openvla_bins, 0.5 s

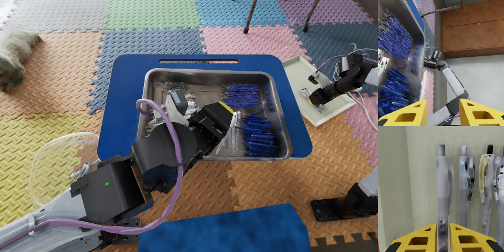R 559 -120 831, -19 22 96, 87 -41 27, 7. L 68 -24 376, 64 -57 51, 23 -49 -84, 23. Camera 474, 5 -45 -89

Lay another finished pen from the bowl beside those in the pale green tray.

128 129 130 128 128 128 0 128 128 128 128 128 128 63
